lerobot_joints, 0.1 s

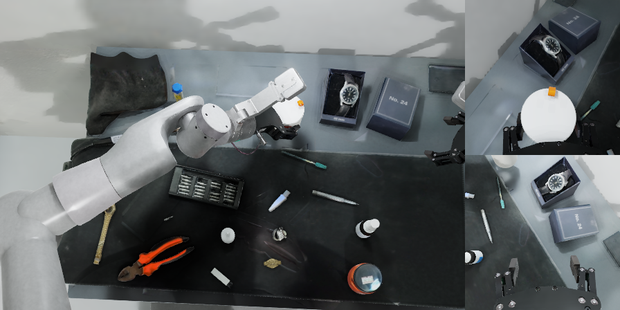R joints 52 76 -42 -79 26 29 80, 460 -391 202, 29 50 -82, 86 -50 0, 71. L joints -67 20 76 -84 -72 47 5, 520 -99 127, 39 -59 -71, -83 -56 0, 64. Camera 142 -10 1208, 26 1 -97, 4 -100 0
{"right_j1.pos": 51.6, "right_j2.pos": 75.8, "right_j3.pos": -41.9, "right_j4.pos": -79.4, "right_j5.pos": 25.5, "right_j6.pos": 29.4, "right_j7.pos": 79.5, "right_grip.pos": 100, "left_j1.pos": -67.2, "left_j2.pos": 19.7, "left_j3.pos": 76.1, "left_j4.pos": -83.8, "left_j5.pos": -72.0, "left_j6.pos": 47.4, "left_j7.pos": 5.0, "left_grip.pos": 91}

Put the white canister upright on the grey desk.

{"right_j1.pos": 51.6, "right_j2.pos": 75.8, "right_j3.pos": -41.9, "right_j4.pos": -79.4, "right_j5.pos": 25.5, "right_j6.pos": 29.4, "right_j7.pos": 79.5, "right_grip.pos": 100, "left_j1.pos": -68.7, "left_j2.pos": 17.3, "left_j3.pos": 75.4, "left_j4.pos": -77.6, "left_j5.pos": -72.2, "left_j6.pos": 47.7, "left_j7.pos": 5.3, "left_grip.pos": 76}
